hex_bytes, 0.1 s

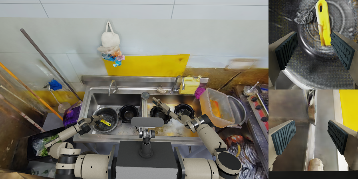R 174 1254 723, -68 10 73, -7 -100 7, 50. L -337 1405 583, 33 87 37, -58 50 -64, 50. Camera 1269, -1 83 56, 100 1 0

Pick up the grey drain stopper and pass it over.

800803846800800800565800800800800800800558
